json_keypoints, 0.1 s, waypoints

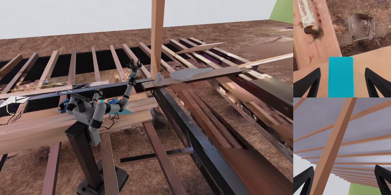R 686 -168 695, 57 15 81, -16 -94 28, 89. L 646 376 39, 51 26 -82, 46 -89 1, 64. Base. Camera -643 -937 1321, 73 35 -59, 44 -90 0
{"right": {"points": [617.8, -185.4, 597.9, 695.3, -116.3, 679.3, 677.6, -219.4, 710.3]}, "left": {"points": [585.4, 344.5, 137.9, 665.9, 338.4, 39.6, 626.8, 413.1, 39.1]}, "base": [0.0, 0.0, 0.000]}

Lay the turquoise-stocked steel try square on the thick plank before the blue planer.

{"right": {"points": [618.1, -184.4, 598.4, 695.3, -115.6, 680.1, 677.8, -218.8, 710.8]}, "left": {"points": [580.9, 344.6, 125.9, 661.7, 337.8, 27.6, 622.0, 413.8, 27.1]}, "base": [-0.4, -0.2, 0.001]}
